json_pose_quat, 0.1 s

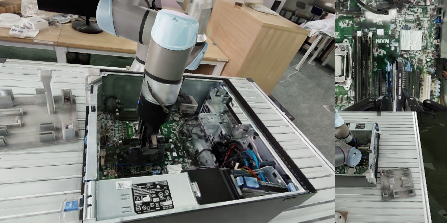R 459 -99 80, 12 -6 -99, 99 -2 12, 17. Camera 763 -214 491, -70 34 -63, 25 94 23
{"arm": {"position": [0.459, -0.099, 0.080], "rotation": [0.064, 0.715, 0.696, 0.019], "gripper": 0.017}}

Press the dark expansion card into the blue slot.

{"arm": {"position": [0.458, -0.099, 0.080], "rotation": [0.063, 0.715, 0.696, 0.019], "gripper": 0.032}}
